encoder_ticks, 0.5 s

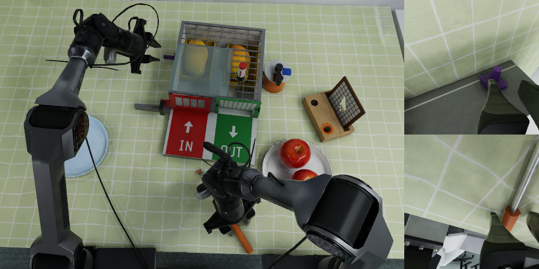R joints 58 106 -56 9 62 21, 96 -81 16, -32 -23 -92, 53 -84 2, 40. L joints -6 136 -121 -35 58 -69, 561 157 79, 33 -49 -80, 90 -9 43, 31. Camera -6 0 850, 38 2 -92, 4 -100 0
2710,3252,1414,2152,2754,2290,40,1980,3594,677,1652,2702,1267,31

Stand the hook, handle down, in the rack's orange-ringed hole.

2704,3261,1403,2159,2755,2278,0,1980,3594,677,1652,2702,1267,32
